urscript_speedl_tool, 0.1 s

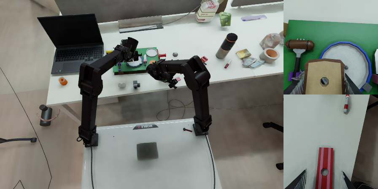R 197 858 556, 63 70 32, 45 0 -89, 49. L -103 792 688, -9 79 61, 99 1 13, 58. Camera 886, -1 89 46, 100 2 0

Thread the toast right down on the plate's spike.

speedl(in_tool([0.000, 0.000, 0.000, 0.00, 0.00, 0.00]), a=5) # right
rq_move(114) # right
speedl(in_tool([0.007, 0.044, 0.009, -0.03, 0.00, 0.03]), a=5) # left
rq_move(205) # left
